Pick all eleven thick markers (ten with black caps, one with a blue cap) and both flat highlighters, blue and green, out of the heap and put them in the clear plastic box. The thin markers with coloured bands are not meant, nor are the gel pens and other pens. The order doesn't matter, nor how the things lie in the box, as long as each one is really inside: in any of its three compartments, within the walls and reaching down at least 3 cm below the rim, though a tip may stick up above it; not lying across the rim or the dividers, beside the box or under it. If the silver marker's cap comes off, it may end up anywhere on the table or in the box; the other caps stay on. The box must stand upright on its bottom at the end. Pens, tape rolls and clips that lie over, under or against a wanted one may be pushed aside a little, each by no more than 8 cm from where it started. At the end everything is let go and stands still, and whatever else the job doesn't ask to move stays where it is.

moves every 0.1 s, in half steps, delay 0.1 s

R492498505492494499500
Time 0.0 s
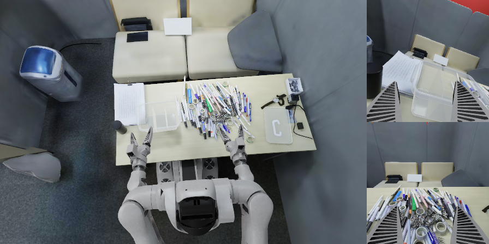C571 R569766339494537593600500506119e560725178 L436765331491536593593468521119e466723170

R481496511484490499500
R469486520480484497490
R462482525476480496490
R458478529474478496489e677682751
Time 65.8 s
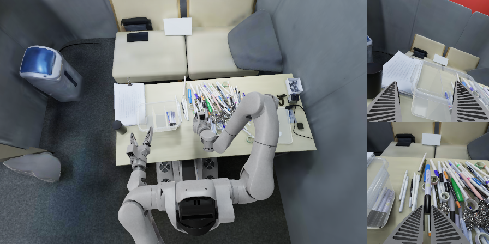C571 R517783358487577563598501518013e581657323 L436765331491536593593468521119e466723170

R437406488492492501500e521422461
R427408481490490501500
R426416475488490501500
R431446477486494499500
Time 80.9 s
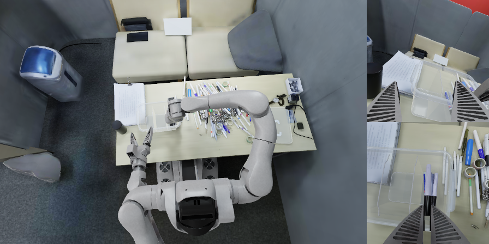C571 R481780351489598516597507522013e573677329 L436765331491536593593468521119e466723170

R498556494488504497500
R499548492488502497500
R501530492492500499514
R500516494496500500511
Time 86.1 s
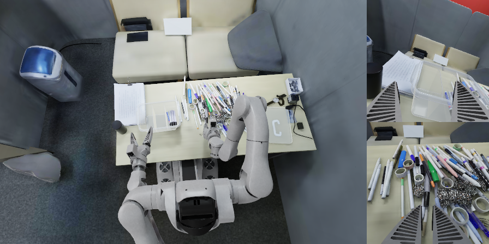C571 R542801352500578563600499502023e576671327 L436765331491536593593468521119e466723170

R496502500
R496502498
R496502498
R496502498
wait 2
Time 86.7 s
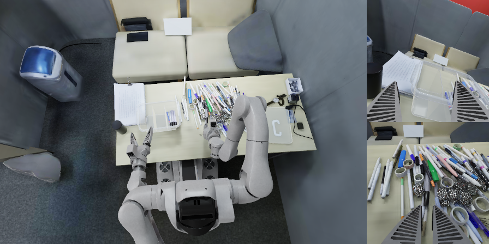C571 R541801352499578563600499502023e576673328 L436765331491536593593468521119e466723170

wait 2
R497516520506504500500
R495532540510508501500
R496538534508506501500
R500536524
R499530514
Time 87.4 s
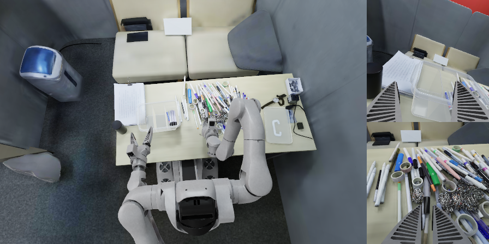C571 R541807359501574567600500499023e574679329 L436765331491536593593468521119e466723170

R499526508
R500520504
R500514502
R500508500
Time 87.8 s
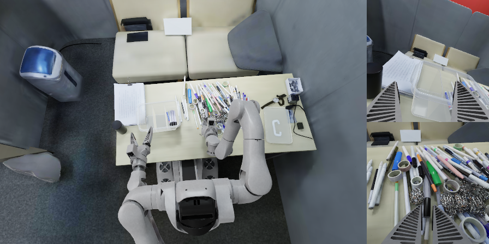C571 R541810361501574567600500499023e575683329 L436765331491536593593468521119e466723170

R500504498
R500504496
R500504496
hold
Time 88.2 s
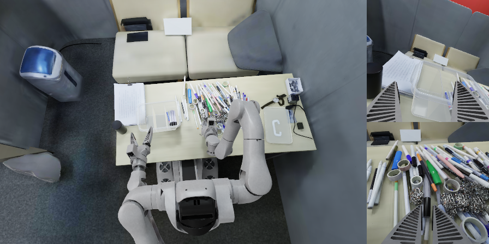C571 R541811361501574567600500499023e575683329 L436765331491536593593468521119e466723170

R500500500500502500486
R500500500500502500486
hold
hold
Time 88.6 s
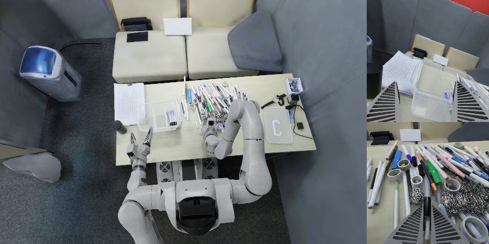C571 R541811361502574567600500498013e575684329 L436765331491536593593468521119e466723170

hold
R502500500500500500505
R501498480
R499494462498500500500
R498490440488500499500
R503484430482500501500
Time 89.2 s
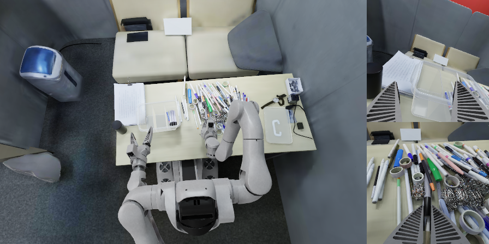C571 R541811353502576564600499498013e576683329 L436765331491536593593468521119e466723170

R499484458488500501500
R499480460486500501500
R498474444480500501500e535446488
R497476462486500501500e521454491
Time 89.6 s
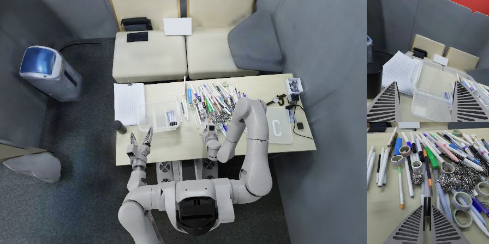C571 R541807342502584554600499497013e582677327 L436765331491536593593468521119e466723170

R494470464486498501500
R496462446480498503500
R494442466486500503500
R495428492
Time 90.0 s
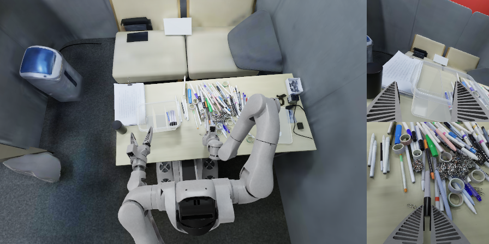C571 R540801333502590544600499498013e588667324 L436765331491536593593468521119e466723170

R498452504e509450483
R498480506e494474494
R494494504
R496496502
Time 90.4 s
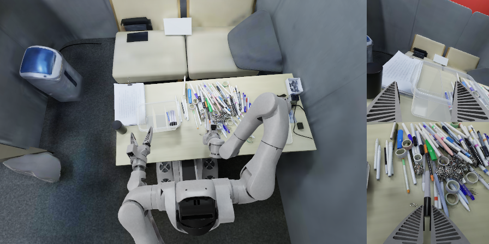C571 R541795333502590544600499498013e591660321 L436765331491536593593468521119e466723170

R496498502
R496498502
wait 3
R479480509500496502500
R459460513
R442438522500494502500
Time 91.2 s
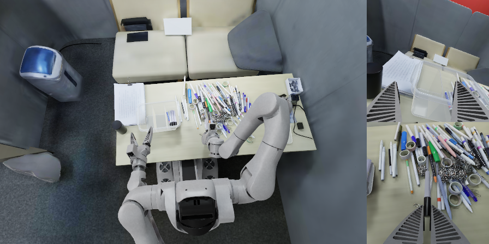C571 R535791334499590544600501500013e592658320 L436765331491536593593468521119e466723170

R436426530500492502500
R434418534500492504500
R436416534500492504500
R432420531500492502500
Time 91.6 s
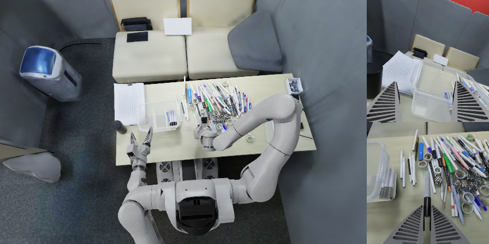C571 R521775339494590543600504506013e594652316 L436765331491536593593468521119e466723170

R428424531502490502500e494496500
R420434527502490502500e481504511
R416446520500490500500
R421474515496490500500
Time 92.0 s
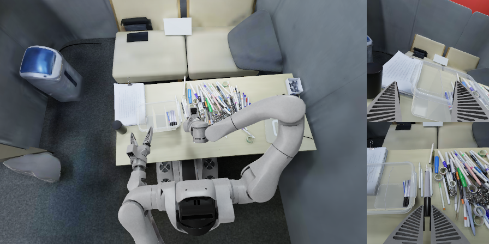C571 R503759345489589545599506514013e591650317 L436765331491536593593468521119e466723170

R431498511494490500500
R435508508494490500500
R462508503496494498500
R472532502492496497500
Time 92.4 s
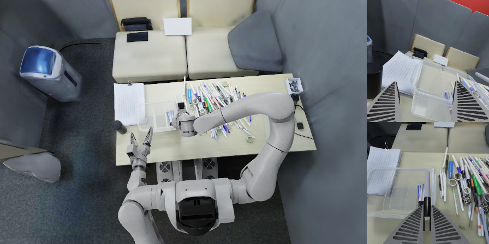C571 R490758348485590542598507520013e583654321 L436765331491536593593468521119e466723170

R466552506486496497500
R460560505486496497500
R468566502486496497500
R476574498484498497500
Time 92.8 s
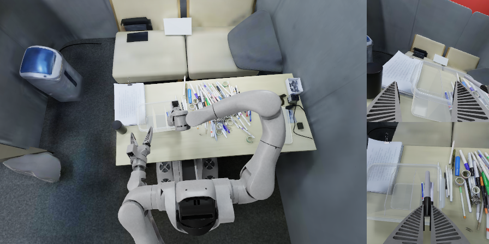C571 R483767350486593535597507521013e577661325 L436765331491536593593468521119e466723170

R490556497488498497500
R496552496488498497500
R496558500488500497500
R498558500488500497500
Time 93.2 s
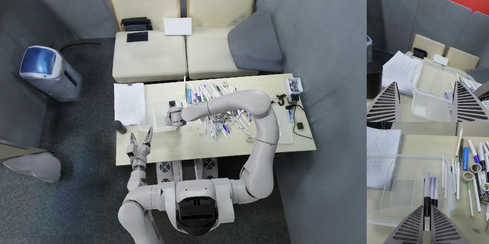C571 R481778351487595527597508521013e573668327 L436765331491536593593468521119e466723170

R500552496490500497500e491548509
R502532496494500498514e498534506
R502516494496500498511
R502504498498498498507
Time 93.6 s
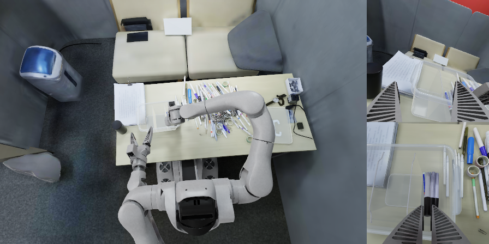C571 R480784351488596523598508520022e572673328 L436765331491536593593468521119e466723170

R502504496
R502504496
R502504498
R504476494506500500500
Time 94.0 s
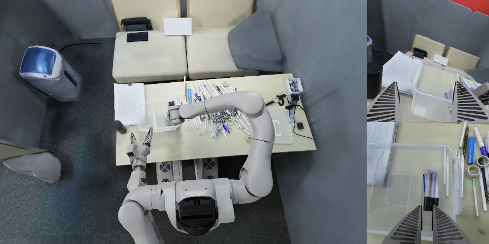C571 R480784351488597523597507521023e572672328 L436765331491536593593468521119e466723170

R507448490512500503500
R508428495516500503500
R510424499516500503500
R506452502510502503500
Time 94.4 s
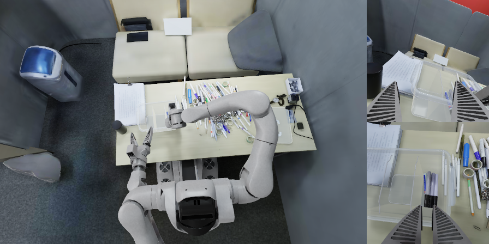C571 R482773347486594530597507523023e574668327 L436765331491536593593468521119e466723170

R504480506
R502494504
hold
hold
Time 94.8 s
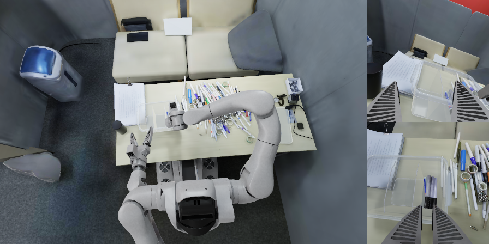C571 R482771348486594532597507522023e577664326 L436765331491536593593468521119e466723170

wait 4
R524494508506500500507
R545486515512498499507
R562490524514500499500
R568496527514500501500
R562498524512500501500
